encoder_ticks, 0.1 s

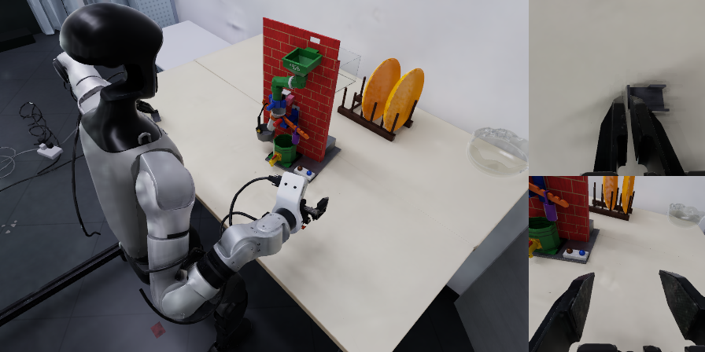R joints 15 -26 -28 -43 22 37 27, 270 -222 120, 94 23 -25, 27 -95 15, 60. L joints -30 99 -108 26 -99 -47 -25, 192 424 31, 73 -2 -68, -27 -93 -26, 4. Camera -118 -534 683, 44 54 -72, 77 -64 0
2219,1757,1724,1556,2297,2468,2355,60,1711,3173,820,2341,927,1512,1761,4

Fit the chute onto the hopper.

2219,1757,1724,1556,2297,2468,2355,60,1711,3165,821,2345,927,1507,1766,0
